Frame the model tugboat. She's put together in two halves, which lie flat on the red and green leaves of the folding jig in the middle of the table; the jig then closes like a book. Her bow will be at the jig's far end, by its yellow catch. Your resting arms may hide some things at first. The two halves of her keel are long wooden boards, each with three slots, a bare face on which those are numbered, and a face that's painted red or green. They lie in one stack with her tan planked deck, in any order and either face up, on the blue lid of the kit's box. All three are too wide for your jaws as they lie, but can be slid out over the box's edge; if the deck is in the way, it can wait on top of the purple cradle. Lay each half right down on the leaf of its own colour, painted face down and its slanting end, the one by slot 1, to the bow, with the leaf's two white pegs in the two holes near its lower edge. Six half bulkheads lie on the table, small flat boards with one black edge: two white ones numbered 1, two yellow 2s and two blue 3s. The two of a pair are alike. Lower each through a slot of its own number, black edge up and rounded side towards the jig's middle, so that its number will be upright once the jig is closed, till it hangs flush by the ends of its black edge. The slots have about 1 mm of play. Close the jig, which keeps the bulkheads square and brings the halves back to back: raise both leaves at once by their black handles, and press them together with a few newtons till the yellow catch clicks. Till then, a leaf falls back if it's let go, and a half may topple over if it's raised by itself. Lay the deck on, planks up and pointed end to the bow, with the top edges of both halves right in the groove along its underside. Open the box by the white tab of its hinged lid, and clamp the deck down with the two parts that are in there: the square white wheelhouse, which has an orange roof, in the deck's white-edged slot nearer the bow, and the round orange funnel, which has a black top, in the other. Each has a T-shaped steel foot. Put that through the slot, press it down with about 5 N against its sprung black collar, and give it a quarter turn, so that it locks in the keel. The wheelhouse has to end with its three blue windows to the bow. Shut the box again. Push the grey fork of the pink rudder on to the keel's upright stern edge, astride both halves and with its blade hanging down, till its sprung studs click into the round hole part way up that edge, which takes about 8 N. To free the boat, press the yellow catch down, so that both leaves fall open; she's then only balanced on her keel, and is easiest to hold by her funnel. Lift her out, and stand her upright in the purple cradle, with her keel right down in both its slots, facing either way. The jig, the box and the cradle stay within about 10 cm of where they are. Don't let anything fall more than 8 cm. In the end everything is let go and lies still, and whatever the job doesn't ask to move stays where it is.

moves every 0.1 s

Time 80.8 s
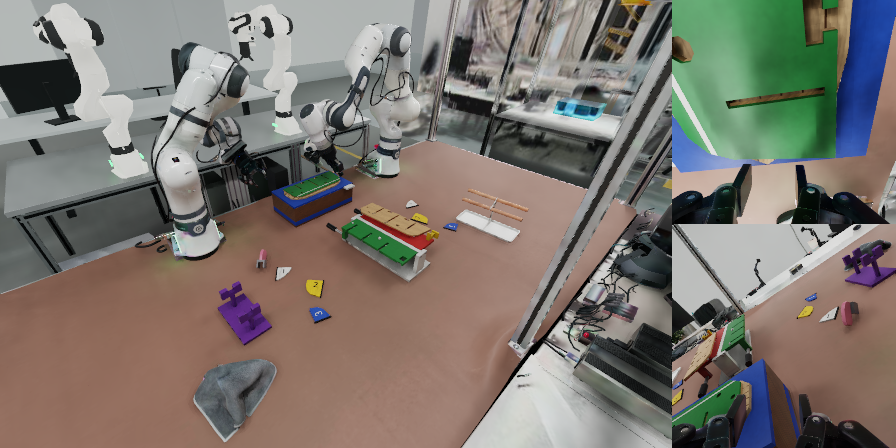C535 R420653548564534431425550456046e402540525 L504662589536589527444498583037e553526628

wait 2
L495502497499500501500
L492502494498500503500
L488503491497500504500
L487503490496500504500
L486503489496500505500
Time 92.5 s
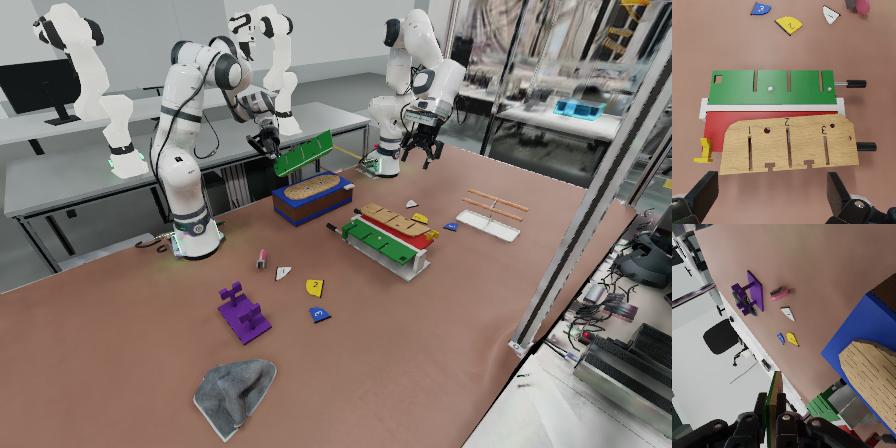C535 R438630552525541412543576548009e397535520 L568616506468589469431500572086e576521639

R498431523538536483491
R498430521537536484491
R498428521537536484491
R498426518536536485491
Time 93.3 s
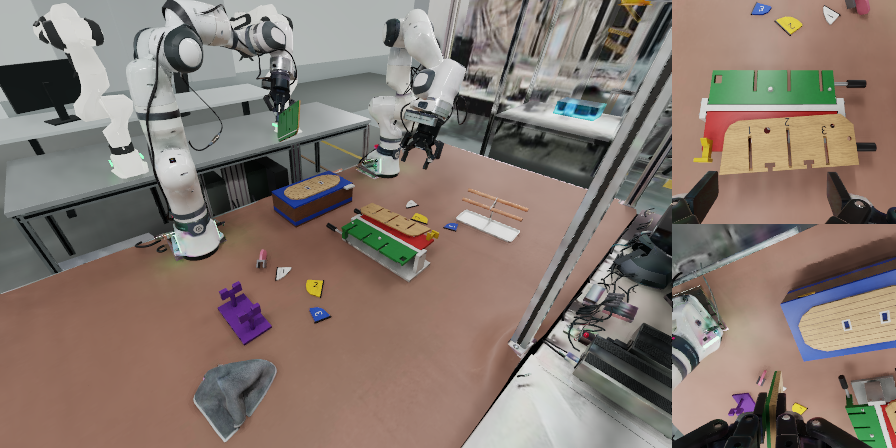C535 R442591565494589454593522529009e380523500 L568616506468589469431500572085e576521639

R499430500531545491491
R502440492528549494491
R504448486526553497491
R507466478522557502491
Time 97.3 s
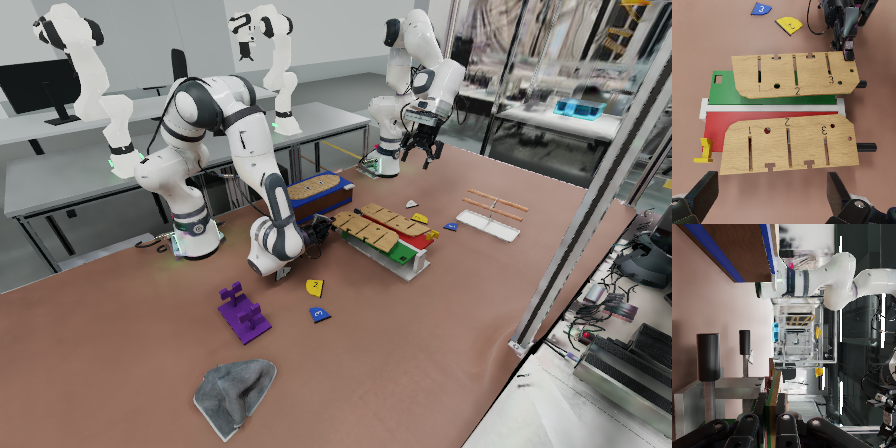C535 R498664492569501572500400502009e425547458 L568616506468589469431500572085e576521639

R511497491500505497491
R511490491500505496491
R510486491500505495491
R509485492500505495491
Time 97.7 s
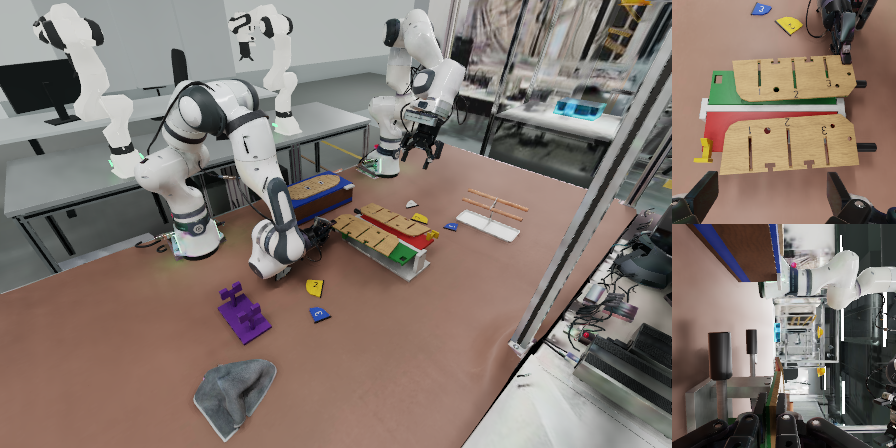C535 R499666492569501572500400501009e426549458 L568616506468589469431500572085e576521639

R509485492500505496491
R507487493499504496491
R504489495499503497491
R501491498
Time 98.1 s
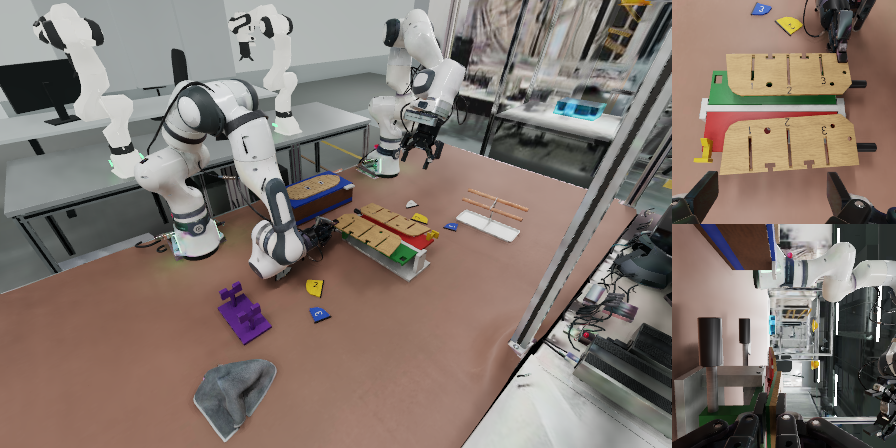C535 R501664490572499569497400501009e426549457 L568616506468589469431500572085e576521639

R500493500
R498495501
R497497502
R496499502
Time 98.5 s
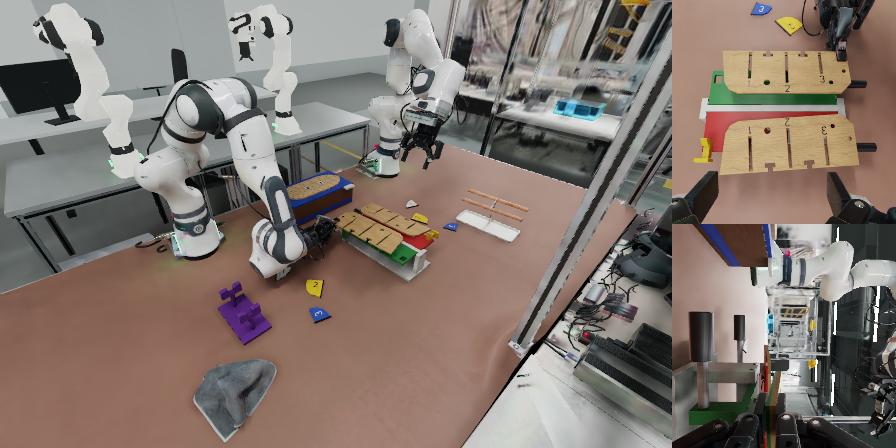C535 R502662490572498569496400501009e425548457 L568616506468589469431500572085e576521639

R496501502
R497502501
R499502500
hold
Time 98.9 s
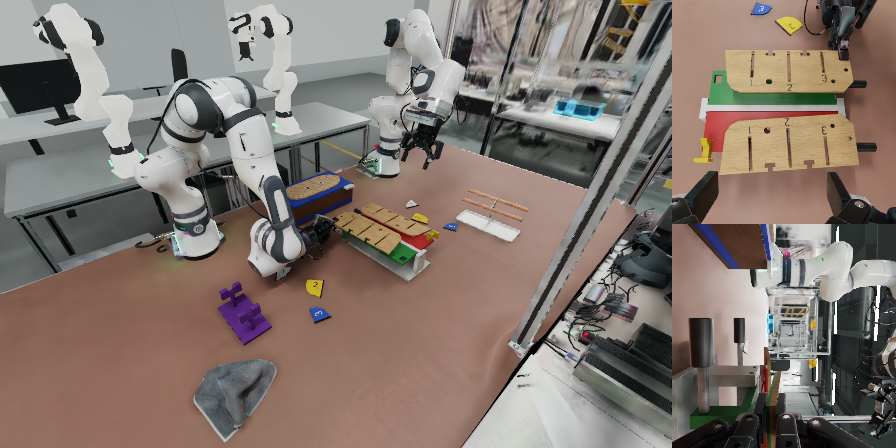C535 R501662490572498569496400501009e425548458 L568616506468589469431500572085e576521639

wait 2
R501505501499500502491
R501508502498500504491
R501510503498501505491
R500510505498501506491
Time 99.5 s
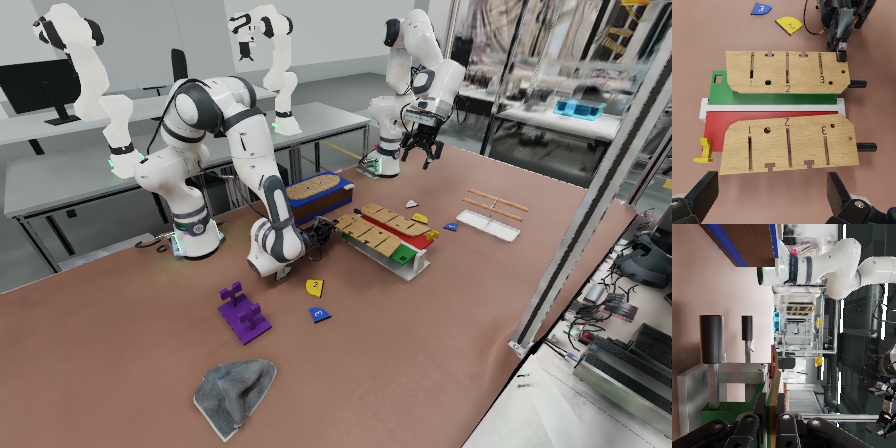C535 R501665490573502568499400504009e425548458 L568616506468589469431500572085e576521639

R500507506499500505491
R500503506500500504491
R501500504
R501500503
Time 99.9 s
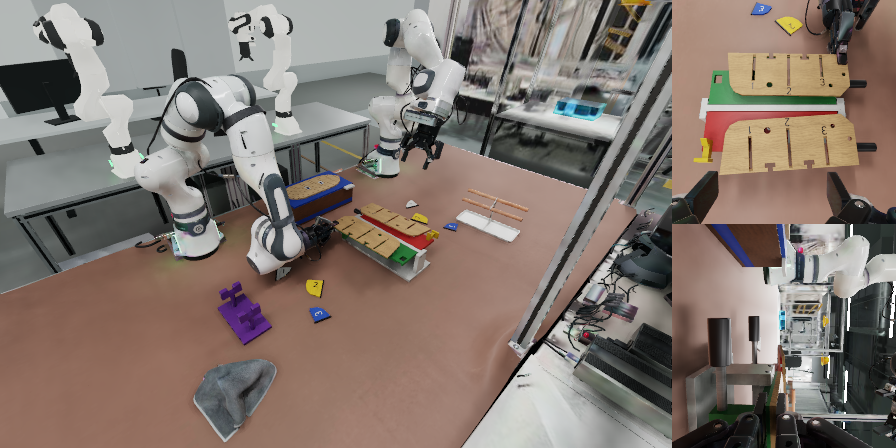C535 R501666490574504567501400505009e424547459 L568616506468589469431500572085e576521639

R501500503
R501500503
R501500503
R500500502
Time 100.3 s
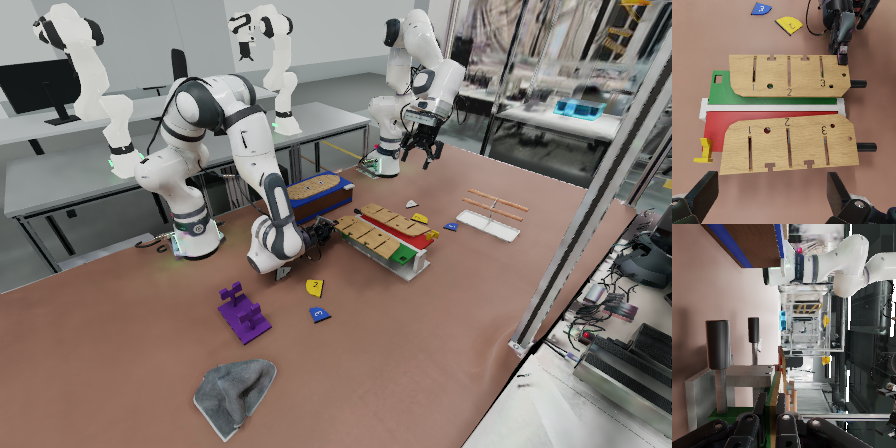C535 R501666491573505568503400504009e424547459 L568616506468589469431500572085e576521639

R500500501
hold
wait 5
R499502498
R499504498
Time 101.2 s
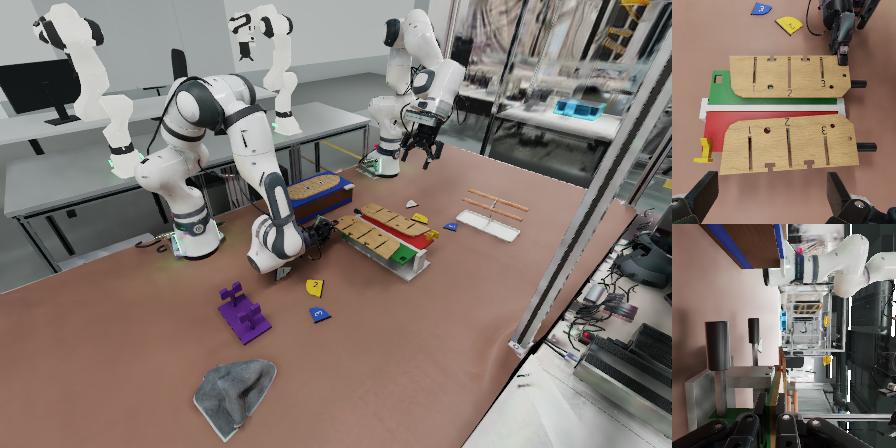C535 R501666491573505568503400504009e424547459 L568616506468589469431500572085e576521639

R499505498
R499507499
R499508500
R499510501
R500510501
R500509501
R500509501
R500509501
R500509501
R500509501
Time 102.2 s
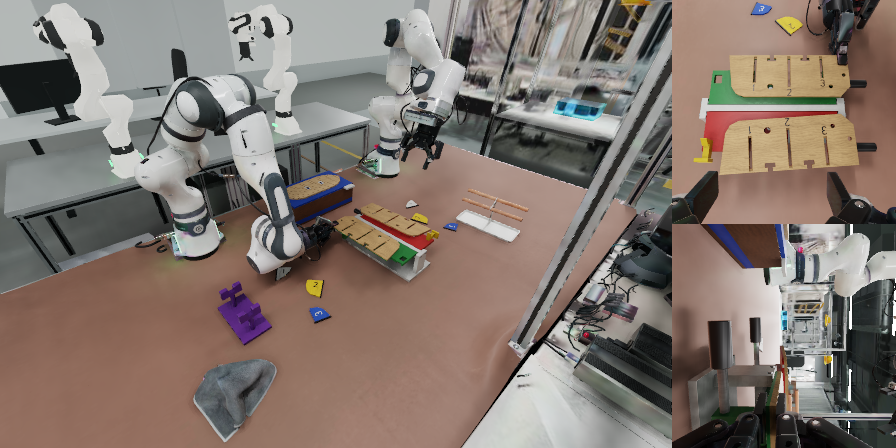C535 R501667491574505568504400504009e425547459 L568616506468589469431500572085e576521639

R500509500
R501508500
R501507499
R500506499
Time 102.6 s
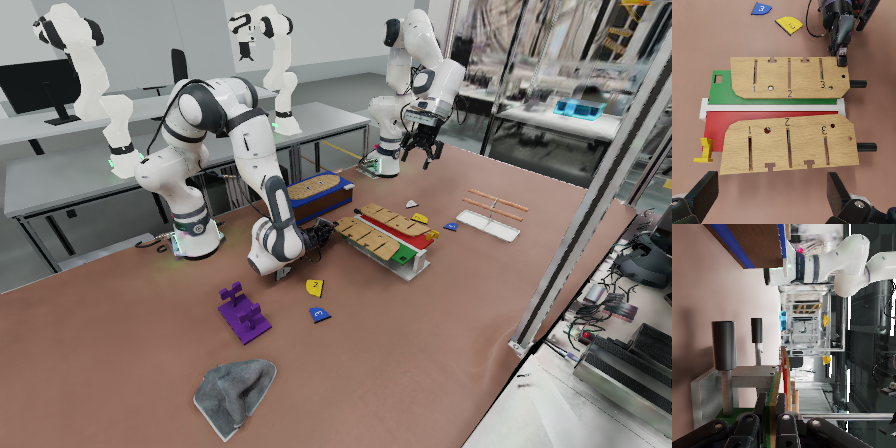C535 R501668491574504568503400503009e426548459 L568616506468589469431500572085e576521639

R500504499
R500503499
R500503499
R500503499
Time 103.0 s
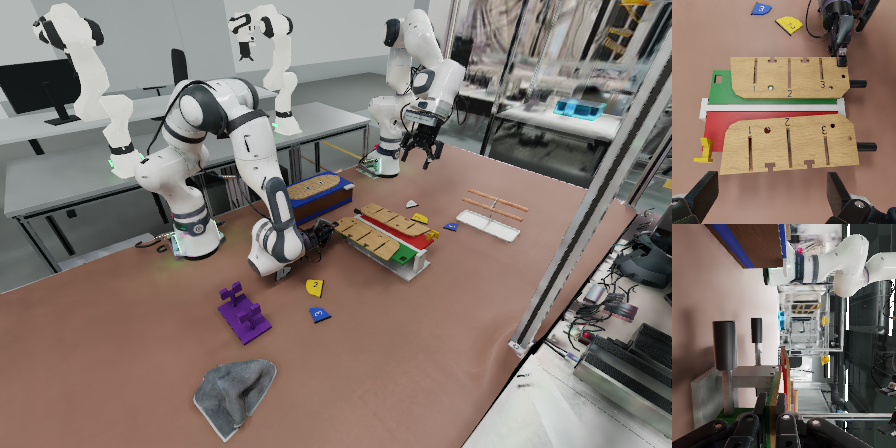C535 R501668491574504568502400503009e426549459 L568616506468589469431500572085e576521639

R500503499499499501531 L500497501500496504500
R500503499499499501531 L500495502499492508500
R500503499499499501531 L500490503498483517500
R500498500500499499520 L498484503497476525500
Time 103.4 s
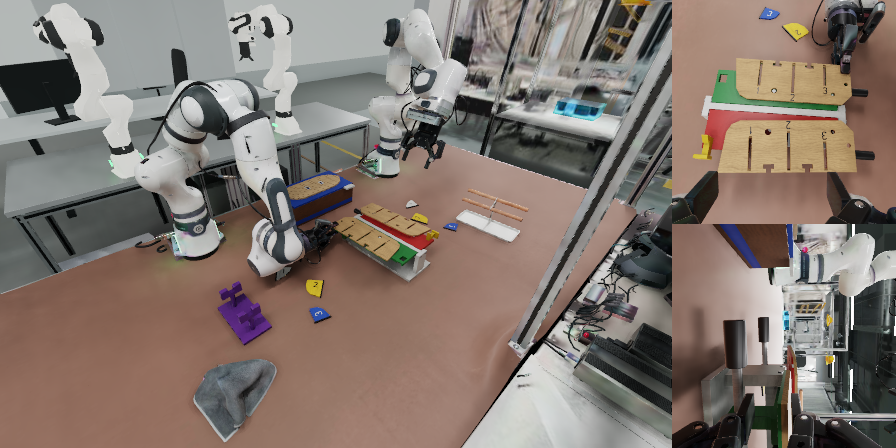C535 R501670490574506567504400505036e427549458 L568615506464587465424495565085e577521641

R500494501500499499508 L499479505497468535500
R500493501 L500475507497463541500
R495492503500497499500 L501481508499463545500
R490492505501496499500 L501489509500465545500
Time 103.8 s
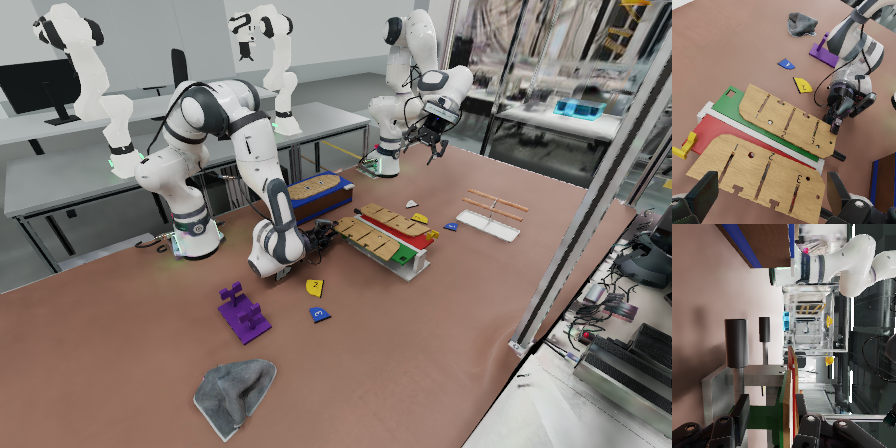C535 R500670491573506568504400505040e427550458 L569609507449569448414464536085e578521647

R486491506501494499500 L501509508501469547500
R483490506501494499500 L501526505501471547500
R481489505501493499500 L500547503501476546461
R480488505501493499500 L501561500501480543461
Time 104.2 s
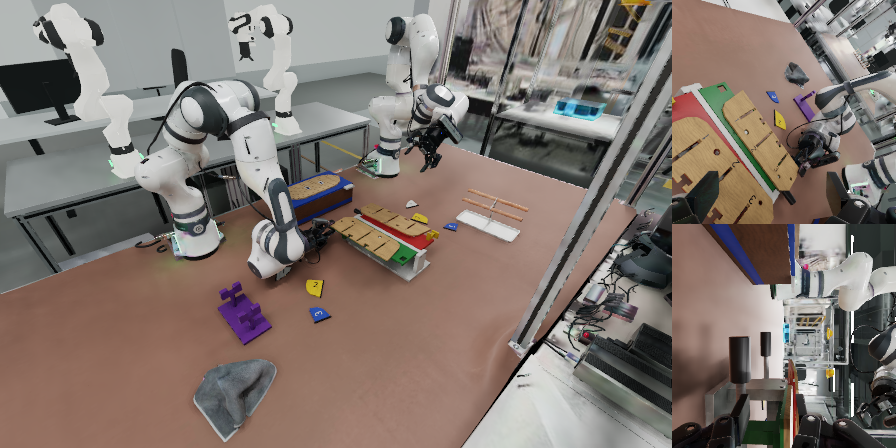C535 R497670493568506573503400505040e427550458 L568617512439543433434425511077e580521646

R482479504501494499500 L503572494500484540462
R484470503501496499500 L508578489500485538477
R487453502500497499500 L512580486500486536492
R487438502500497500500 L517582484500487534500
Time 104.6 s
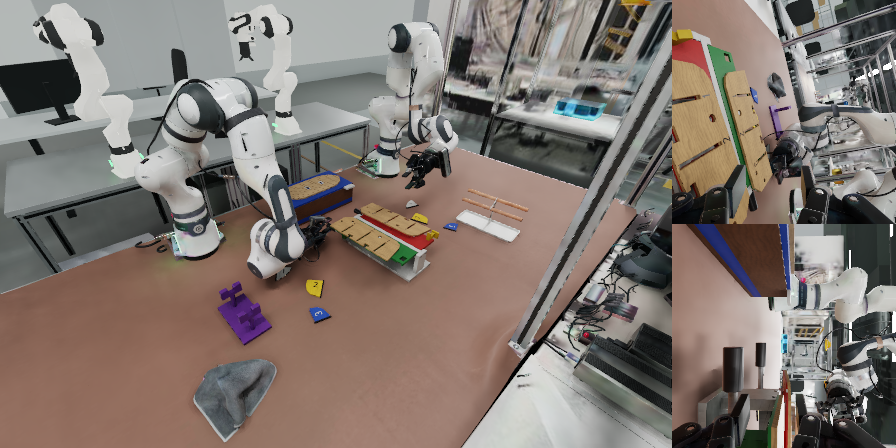C535 R494666494564505577501400506040e424547459 L566638516435519427471404501046e580526624

R493432500493497500540 L518576484500489529500
R499433498486496499540 L518570483499490525500
R511438495473495498540 L516560479498492517500
R521441495463494496531 L513551477497494511500
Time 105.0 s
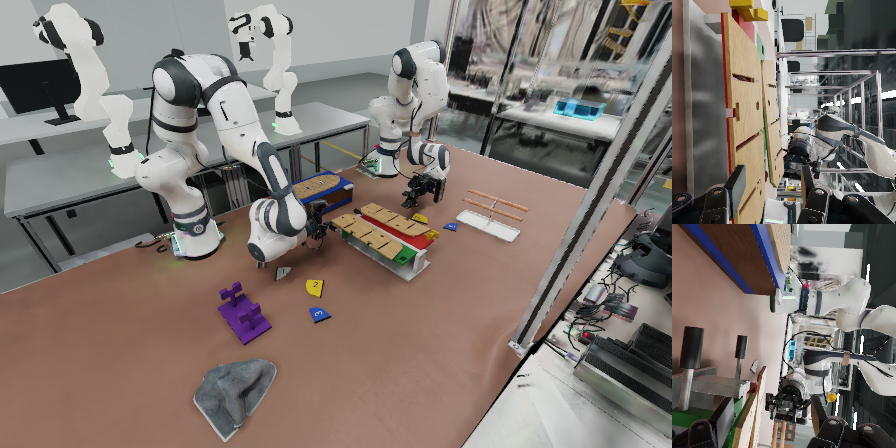C535 R497652491561517578498403523071e410534465 L567658516437504423497400497046e582541597

R530441494456491495519 L512538477497495505500
R535440494453488494508 L511528478496495501500
R541440492452485494500 L512516481496495499500
R545443490452482495500 L512508483495495499500
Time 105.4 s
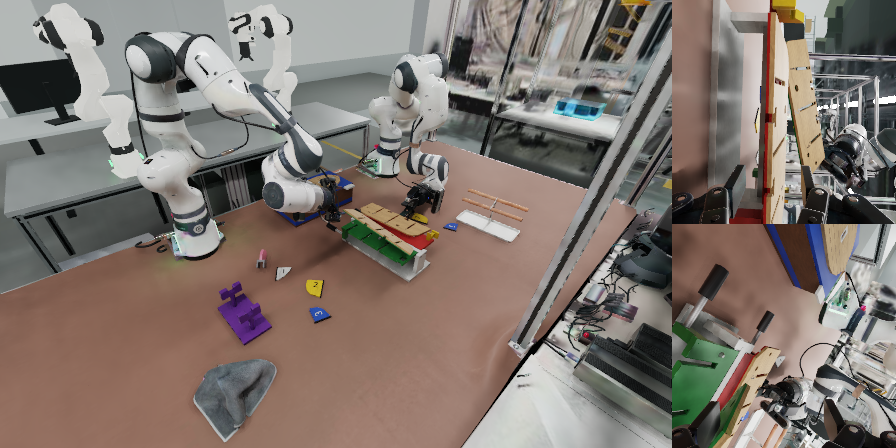C535 R508637487552551569486426566084e393524476 L566666514437502423501400496047e584550589

R547447489454479496500 L512503485495495498500
R549451488455477498500 L513502486495495498500
R550454487458474500500 L513502487495495498500
R551456487460472502500 L513503487496495498500
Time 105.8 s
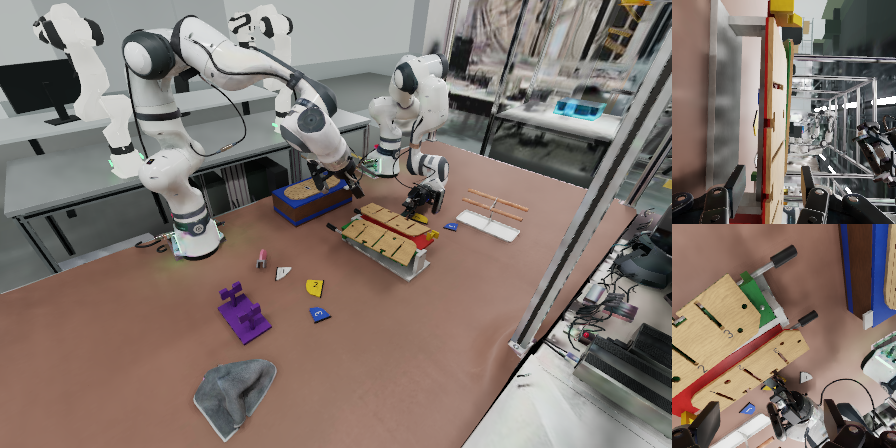C535 R520621482537580548463466586084e390523479 L567666513438501422501400497046e584551588

R551461488464472504500 L510504490496496498500
R550467489468472507500 L507505494497498499500
R545476491474476508500 L503504497
R540481492478480508500 L502502499
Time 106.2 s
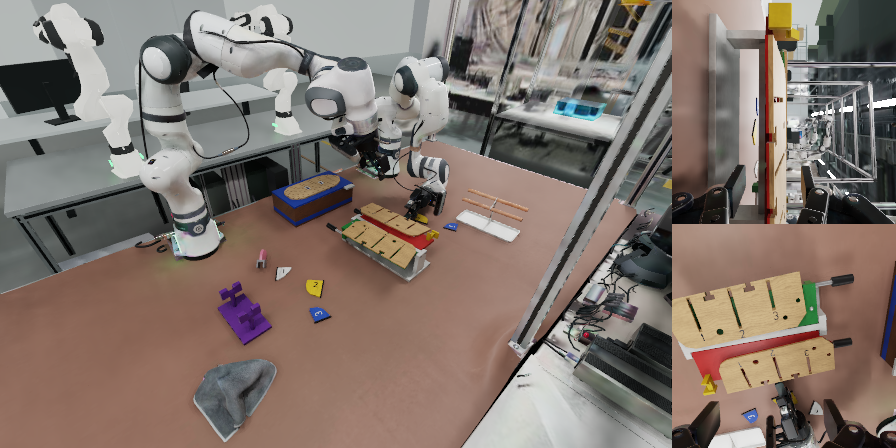C535 R531609478523594525439494579084e399526479 L569667511440500420500400500046e584553586

R532488495484486507500
R524491498488490505500 L500498500
R515495501493494504500 L500497501
R508497502497497503500 L500497501
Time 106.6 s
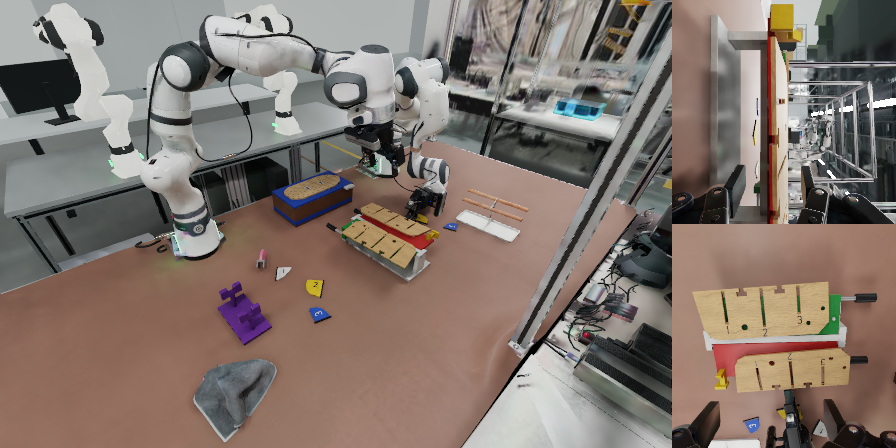C535 R538606476518597516431501572084e407530479 L570667510440499420500400501046e584554586

R503498503499499503500 L500497501
R501499503 L500497501
R500499503 L500497501
R500500503 L500497501
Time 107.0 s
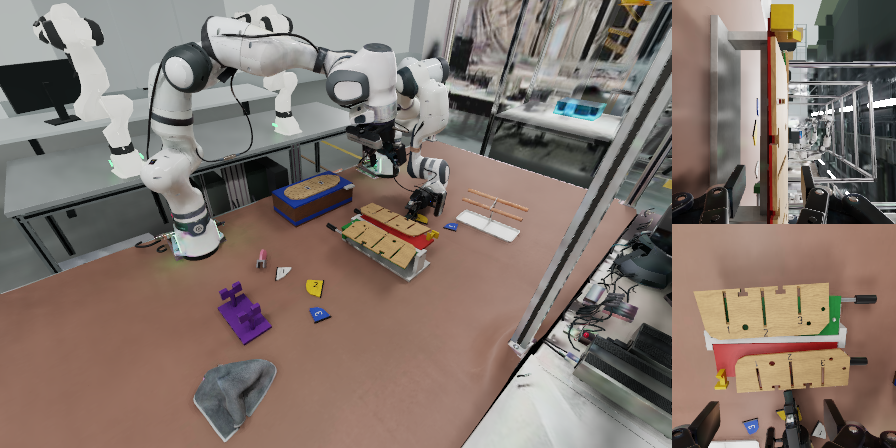C535 R538606476517597515431500572084e409531479 L570667510440499420500400501046e584554586

R501500503 L500497501
R501500503 L500497501
R501500503 L500497501
R501500502 L499498501
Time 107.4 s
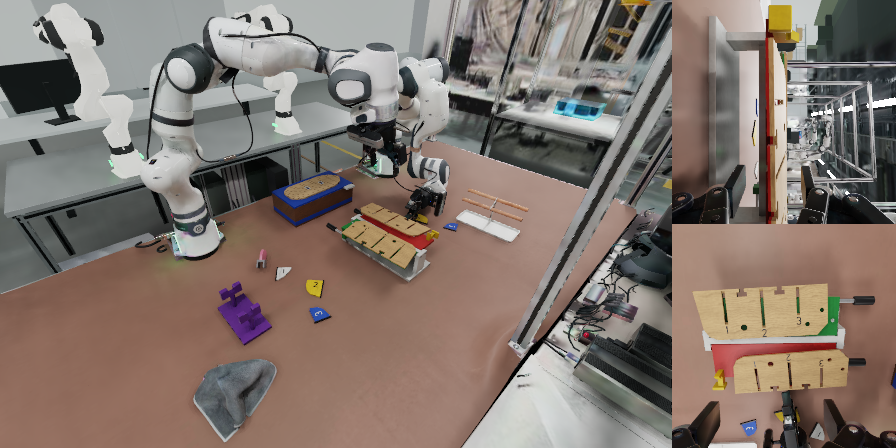C535 R539606477515598515430500572084e410531479 L570667510440499420500400501046e584554586

L499499502
L499500502
L499500503
L499500502
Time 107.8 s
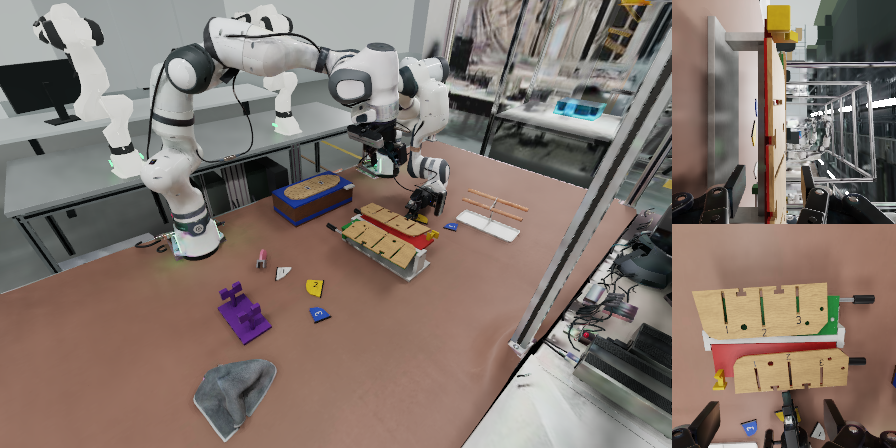C535 R539606477515598515431500572084e410531479 L570667510440499420500400501046e584553586

L499500502
hold
hold
hold
